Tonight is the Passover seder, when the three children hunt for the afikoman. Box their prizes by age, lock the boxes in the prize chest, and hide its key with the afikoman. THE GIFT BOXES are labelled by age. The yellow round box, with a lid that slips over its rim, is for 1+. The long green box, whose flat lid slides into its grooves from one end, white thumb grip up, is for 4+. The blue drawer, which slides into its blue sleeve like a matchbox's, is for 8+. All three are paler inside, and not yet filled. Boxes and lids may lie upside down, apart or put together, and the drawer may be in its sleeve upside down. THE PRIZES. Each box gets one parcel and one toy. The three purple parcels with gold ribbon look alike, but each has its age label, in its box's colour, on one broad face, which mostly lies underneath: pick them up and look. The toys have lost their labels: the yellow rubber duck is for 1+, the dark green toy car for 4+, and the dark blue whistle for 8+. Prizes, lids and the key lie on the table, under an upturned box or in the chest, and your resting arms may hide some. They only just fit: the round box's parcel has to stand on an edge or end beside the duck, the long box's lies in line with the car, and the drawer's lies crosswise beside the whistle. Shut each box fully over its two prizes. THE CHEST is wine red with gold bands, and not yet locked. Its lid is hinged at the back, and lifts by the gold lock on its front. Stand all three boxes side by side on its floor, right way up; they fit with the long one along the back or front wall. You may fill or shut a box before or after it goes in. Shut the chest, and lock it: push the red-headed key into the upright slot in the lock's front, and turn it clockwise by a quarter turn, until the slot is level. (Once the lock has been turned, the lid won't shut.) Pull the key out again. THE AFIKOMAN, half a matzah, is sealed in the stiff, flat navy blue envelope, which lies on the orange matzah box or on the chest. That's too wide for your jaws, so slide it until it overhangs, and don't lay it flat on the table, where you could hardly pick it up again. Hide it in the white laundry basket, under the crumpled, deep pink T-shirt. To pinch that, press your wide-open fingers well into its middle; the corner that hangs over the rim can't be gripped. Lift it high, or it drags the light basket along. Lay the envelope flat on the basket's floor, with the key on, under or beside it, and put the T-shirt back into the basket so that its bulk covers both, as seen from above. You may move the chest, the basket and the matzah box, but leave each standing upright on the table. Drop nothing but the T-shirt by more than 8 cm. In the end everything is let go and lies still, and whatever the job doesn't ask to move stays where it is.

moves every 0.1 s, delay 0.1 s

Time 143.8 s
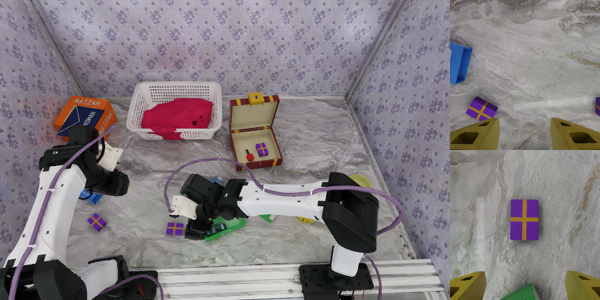C555 R478694318451587503506501600057 L427674338503597526599500489036

R502501501
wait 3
R492511501500501500500
R482521502500501502500
R477532503
R475534501
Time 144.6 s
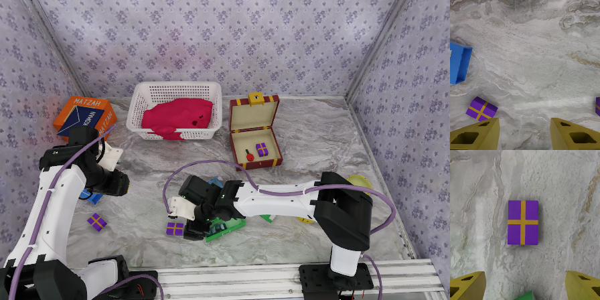C555 R476699319452587502506501600057 L427674337503597526599500489036

R478527500500501502500
R481521501500501501500
R486509502
R491501502501502502500
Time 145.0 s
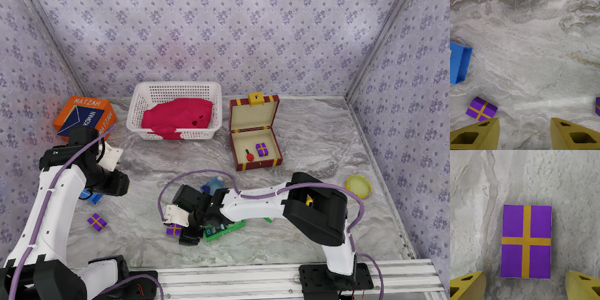C555 R472710318453588501505502600057 L427674337503597526599500489036

R495497500501502502500
R496497500
R497497500
R498498499
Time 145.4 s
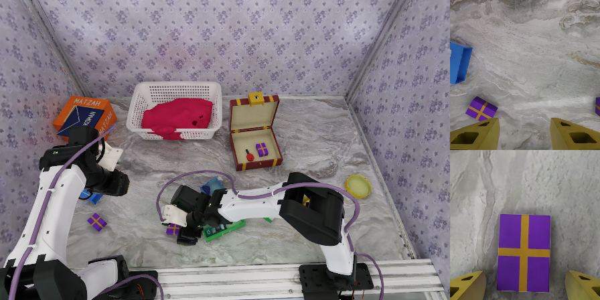C555 R470710319452588501504501600057 L427674337503597526599500489036

R499498500
hold
R500499502
R500499502
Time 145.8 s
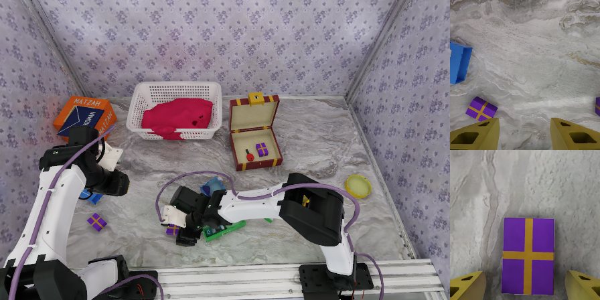C555 R470710318451587501505502600057 L427674337503597526599500489036

R500499502
hold
hold
hold
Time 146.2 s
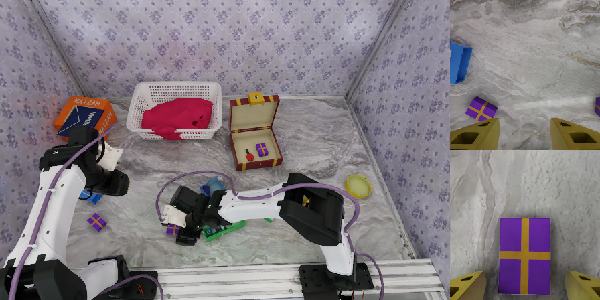C555 R470710318452588502506501600057 L427674337503597526599500489036

R500499500500500500468
R500499500500500500468
R500499500500500500483
R500499500500500500492
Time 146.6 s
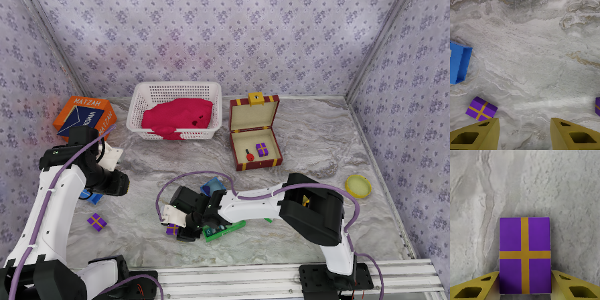C555 R470710318452588502506501600034 L427674337503597526599500489036

R500499500500500500492
R500499500500500500493
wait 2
R503487497497501499490 L512495505513503499500
R506476494495502497490 L523491510526506498500
R513460499483511500490 L543483506542511494500
R520447504473520504490 L559474506553517489500
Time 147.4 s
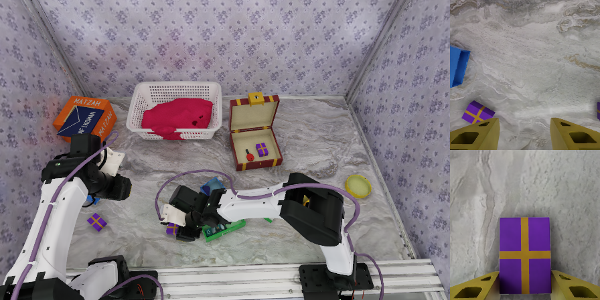C555 R470710318453588502507502600034 L428676336503595532599501488036

R529446513461531508490 L566474501555520482500
R537452523453538510490 L567474499553522477500
R542461524447540509490 L555480499541520479500
R545469519444538509490 L544483498530517483500
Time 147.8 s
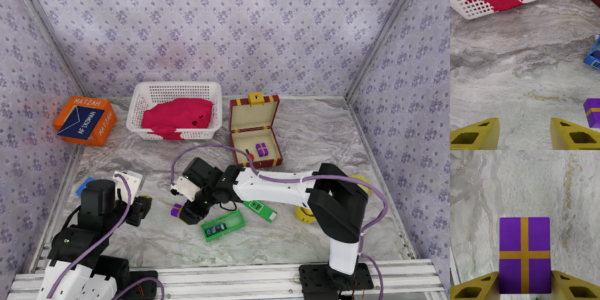C555 R475694325446584493532528590034 L446675332521566572595503470036

R546473512441536509490 L527481502519510488500
R546472510440534510490 L517480504513506492500
R544470511442532512490 L510479506509503494500
R543468512444530514490 L508482505507503496500
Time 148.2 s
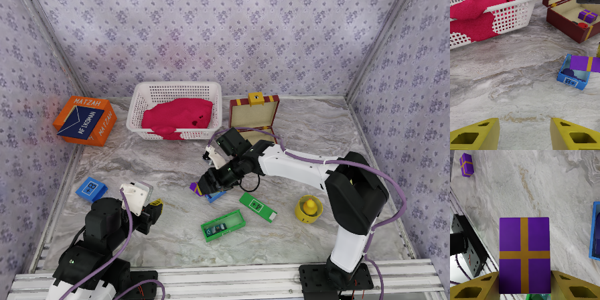C555 R490685341431569481560570538034 L455675331536547580591500458036

R536474507455523512490 L508484504506503496500
R529480503466516510490 L507485503506503497500
R516486493478507507490 L507487503505503497500
R509490487485502506490 L506490501504503498500
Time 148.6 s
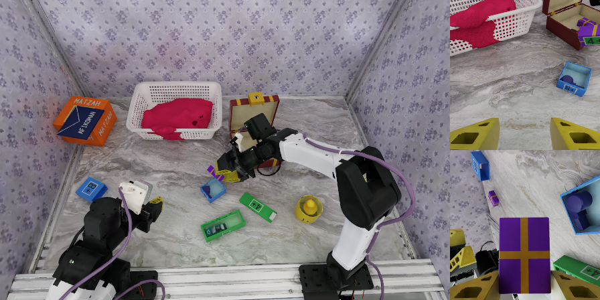C555 R500679351419556480558581493034 L455673332537544582591500458036

R505492484489499505490 L504493500502502498500
R506494485491498504490 L503496500
R506494487493498503490 L501498500
R506494487494498503490
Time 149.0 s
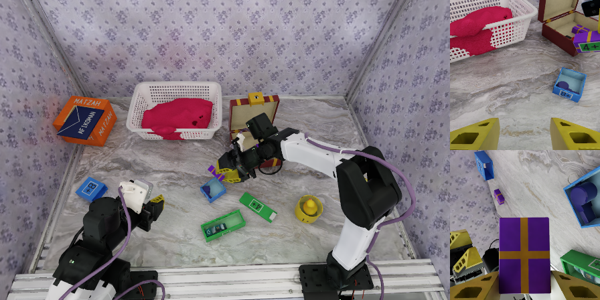C555 R500678350418553478556582487034 L457671332540541582590500456036

R506495489495499502490
R504497492496499502490
R502498496
hold
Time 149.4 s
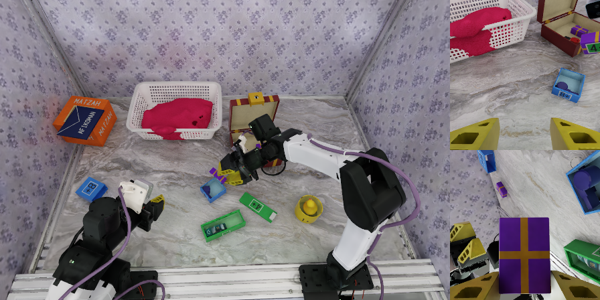C555 R502677347417550475554582484034 L457671332540541582590500456036

hold
R500502500
R500502501
R500502501
R500502501
hold
R500502501
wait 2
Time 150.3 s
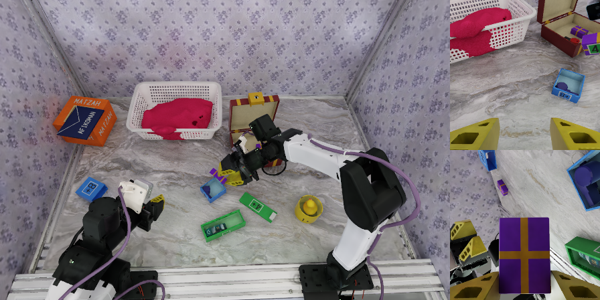C555 R502676347417549474554582483034 L457671332540541582590500456036

hold
hold
R504508497516491499490 L484512496487492503523
R508515492532481498490 L468524492474484505523
R513522485547469497490 L446532491459471505512
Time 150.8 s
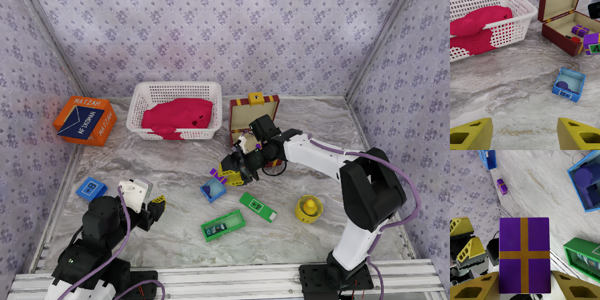C555 R502677347417550474554584489034 L455670332537544581591498459052

R516524480557461495490 L433539488449463503500
R517522477561454496490 L429541485444459498500
R516520475562449496490 L431539482444458494500
R516521475559445495490 L435537478444458489500
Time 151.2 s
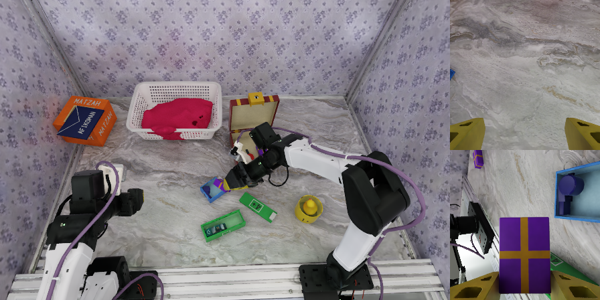C555 R507684342425562474551577538034 L435676334508575566600491497058

R517522476557444494490 L438533475445457486500
R518522476553442494490 L439529475446456483500
R519522477551440494490 L441525473447457481500
R516519480544444495490 L452519476458466483500
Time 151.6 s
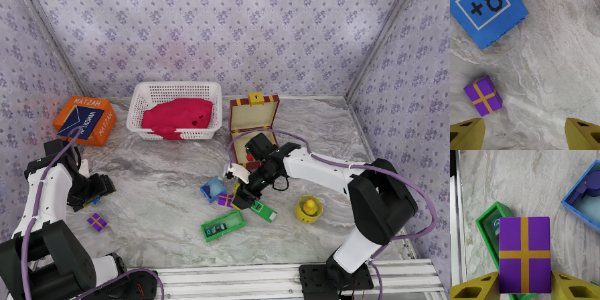C555 R511691333441577476509536593034 L408688336505599515582488555058

R513518482539448495490 L464515477466474486500
R510519487525465496490 L488507473476486490500
R507522490515479496490 L503500472482493492500
R504515496508489497490 L513498470485498494500
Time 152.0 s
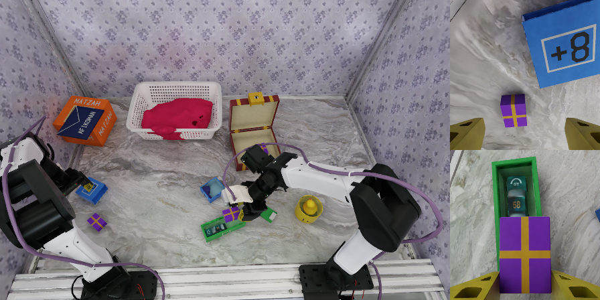C555 R515697327452585478469507595034 L392694338515599496564494577058

R500508501506494498490 L513497471486499494500
R497503504506496499490 L511498473487500495500
R497503503505497499490 L511498474488500495500
R497503502504497499490 L510498476489500496500
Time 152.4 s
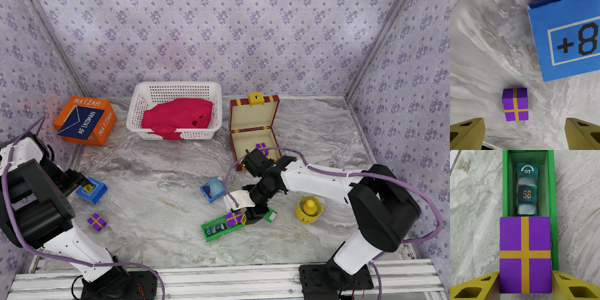C555 R517700325455587478462504593034 L393693336517598492562496578058

R498503501503497499490 L509499480491500496500
R499503501502498499490 L507500484493500496500
R499502502 L506500489495500497500
R499502501 L505501493496500498500
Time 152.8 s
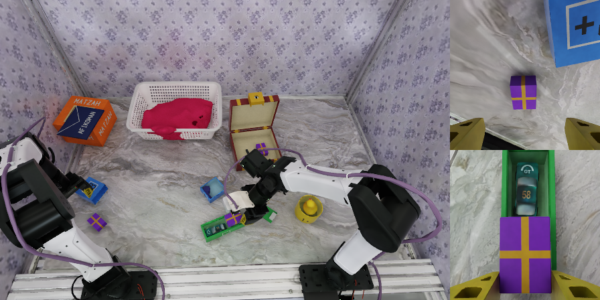C555 R516700326456587479461502592034 L394693332519597487562499578058

R499502501 L504502496
L503502498
L502502499
L502502500
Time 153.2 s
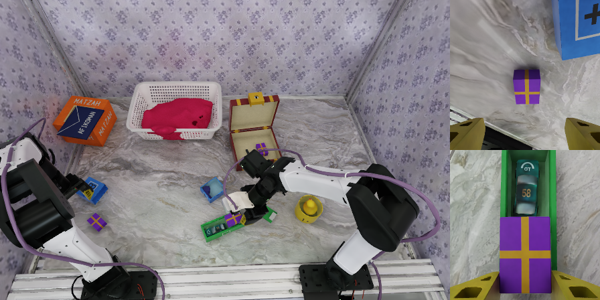C555 R516701326457588479460502592034 L395693330520597484562500579058

R499498501 L501502500
R499498501
R499498501
R499498501
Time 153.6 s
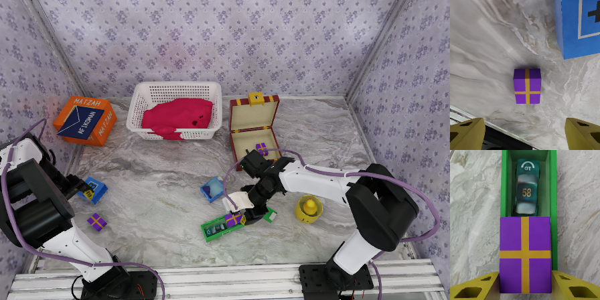C555 R516701326457588479460502592034 L395693330521596483562501579058

R499498501
R499498501
R500498502501501500490
R500499501
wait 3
R500503501501501499490
R500507501
R500507500
R501507499
R504507497
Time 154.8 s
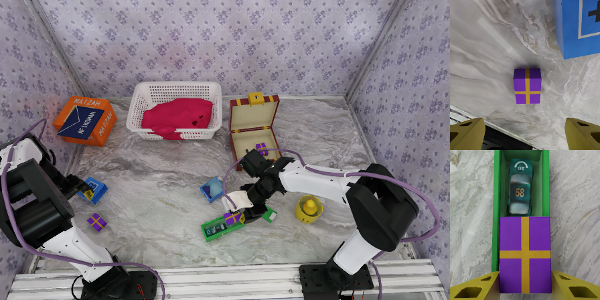C555 R516701327456588482460499592034 L396693330521596483562501579058

R507507497498501497490
R507508497498501497490
R507507497498501497490
R506507496498501498490
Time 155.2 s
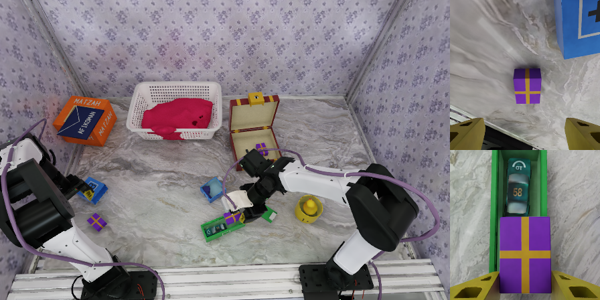C555 R516701327456588482460499592034 L396693330521596483562501579058

R506507496497500498490
R506507496497500498490
R506507495497500498490
R505507495497500498490
R505506495
R504505495
R503503497
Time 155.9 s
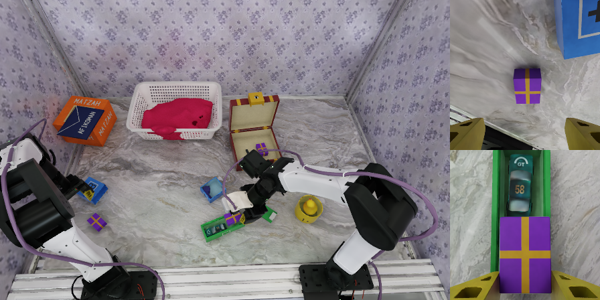C555 R516702327457589482460500592034 L395693330521596483562501579058

R501501499
hold
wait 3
R500500499500500500514
R500500499500500500509
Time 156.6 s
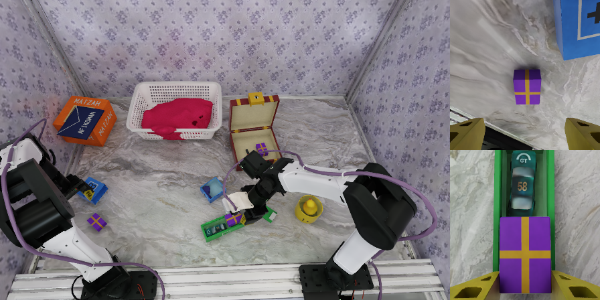C555 R517703327458589481460501592035 L395693330520596483562501579058

R500500499500500500505
hold
hold
hold
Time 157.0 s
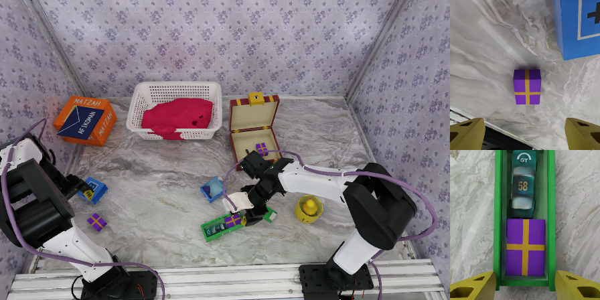C555 R517703327458589481460501592042 L395693330520596483562501579058

hold
R507491497499499499500
R515483495497498498500
R521468498497498498500
R523453504
R514447511503499503500
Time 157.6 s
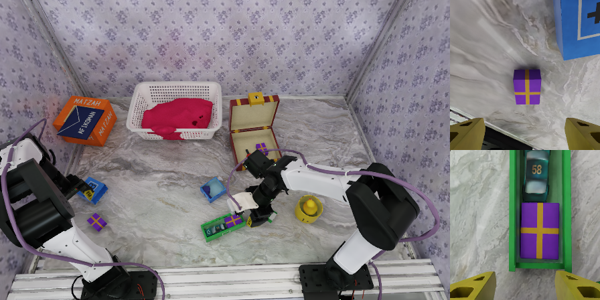C555 R522701326462590478461506592042 L395693330520596483562501579058

R509450512505499505500
R505467505503499503500
R503479500
R500485499
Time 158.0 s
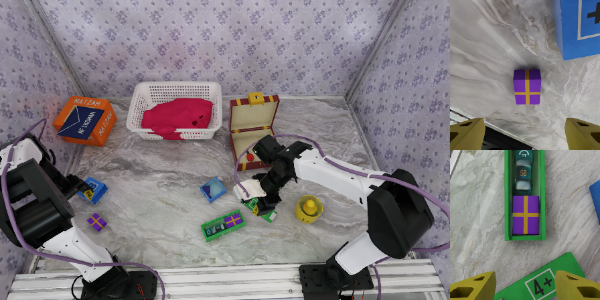C555 R525690330459589481462502592042 L395693330520596483562501579058

R499486500
R498486502502499503500
R498486502502499503500
R497487503502499503500
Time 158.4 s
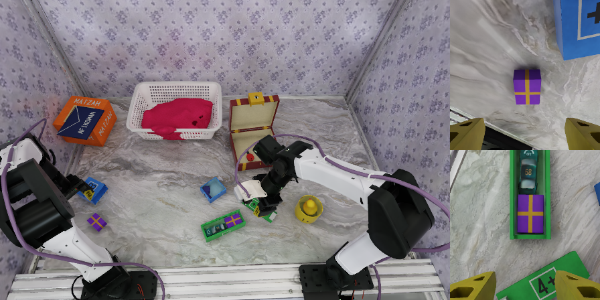C555 R525690329460589480461503592042 L395693330520596483562501579058

R498490502
R499495501
hold
hold
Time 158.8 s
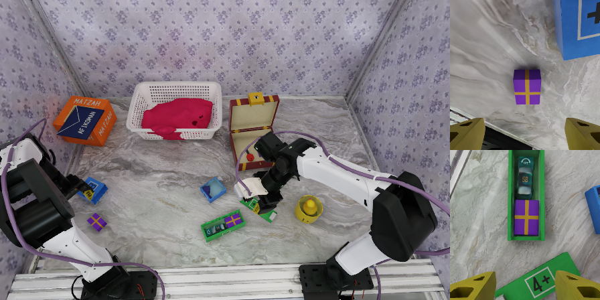C555 R525687330458589481460501592042 L395693330520596483562501579058

hold
hold
L501514502502499501500
L501528504504499503500
L504538501504498502500
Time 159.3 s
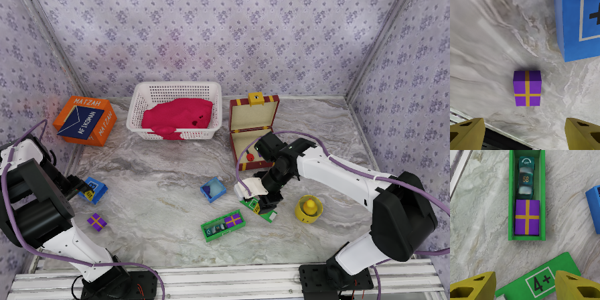C555 R525687330458589481460501592042 L396695330520596483562501579058

L504541502504498503500
L505535501503499501500
L507529500501500500500
L504517503
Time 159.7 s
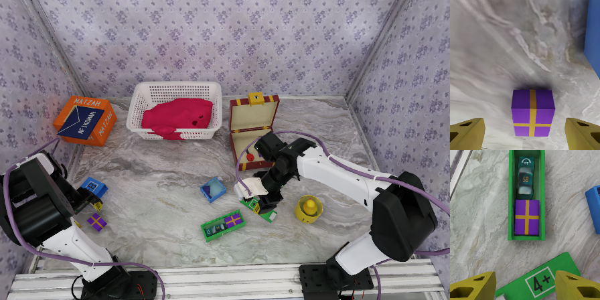C555 R525687330458589481460501592042 L399707326521596482560502580058

L502508505
L500502507
L501501505
L501500504
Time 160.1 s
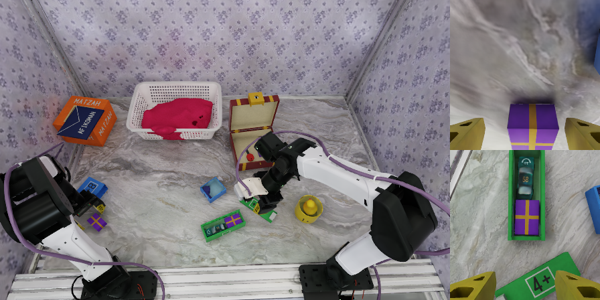C555 R525686330458589481460501592042 L399710326521596483560502580058

L502500504
L502500503
L502500502
hold
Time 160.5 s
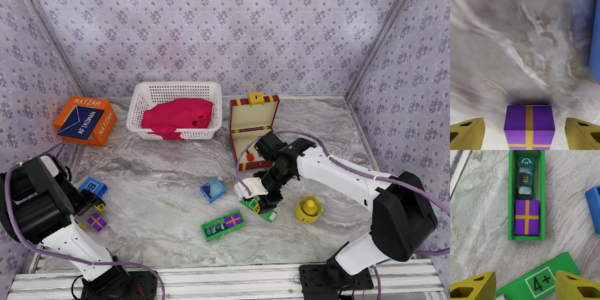C555 R525686330458589481460501592042 L399711327520596483561501579058

hold
hold
L501500501501500500467
L501500501501500500467
L501500500501500500483
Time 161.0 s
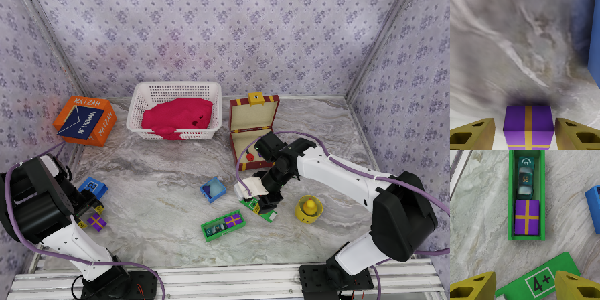C555 R525686330458589481460501592042 L399711327520597483561501579038

L501500500500500500493
L501500500500500500493
L501500500500500500493
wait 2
R498496512497504516500 L502486498500500499490
R497492524493508531500 L503472497499500498490
R510495541492515545500 L517462502506508502490
